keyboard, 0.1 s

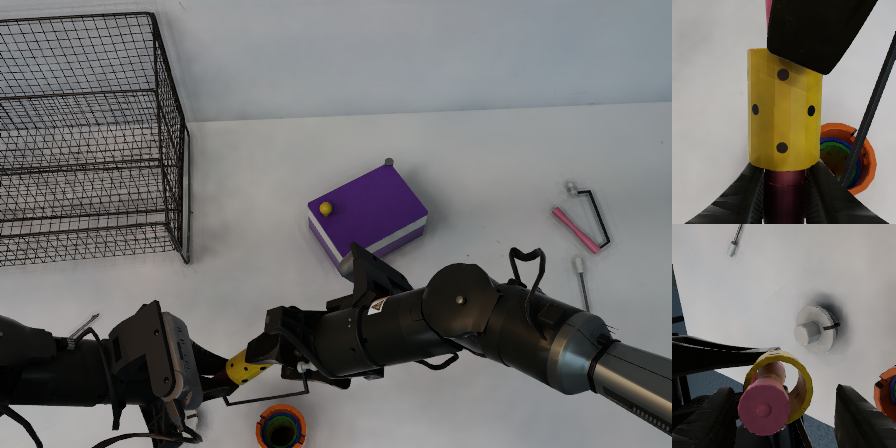R -60 613 196, -76 65 3, 65 76 -8, 42. L -117 642 186, 73 67 15, 30 -12 -95, 16. Camera 783, 0 87 49, 100 0 0

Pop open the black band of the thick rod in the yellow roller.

R> d1 x1 L> x16
